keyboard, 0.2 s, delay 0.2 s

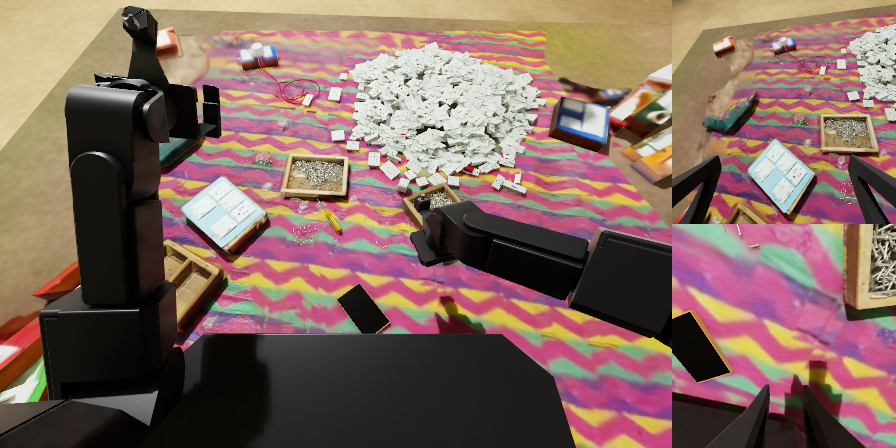R 200 611 257, 0 100 0, 97 0 26, 25. L -240 305 386, -9 55 83, 99 15 1, 99. Base. Camera 751, 0 87 49, 100 1 0

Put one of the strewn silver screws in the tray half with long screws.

L> x1 B 10 -1 0.1
